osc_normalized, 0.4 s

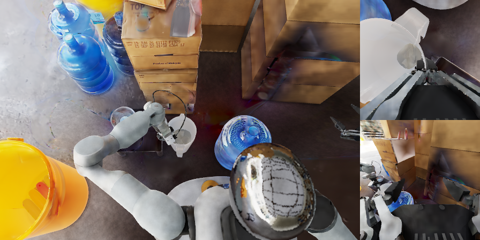R 299 -443 735, 89 38 -27, 40 -92 3, 92. L 384 186 247, -19 -19 -96, -44 89 -9, 5. Camera 33 169 1514, 35 -4 -94, -10 -99 0

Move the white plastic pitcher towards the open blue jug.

[0.000, 0.000, 0.000, 0.000, 0.000, 0.000, -0.92, 0.002, 0.003, 0.000, 0.004, -0.002, -0.003, 1.00]
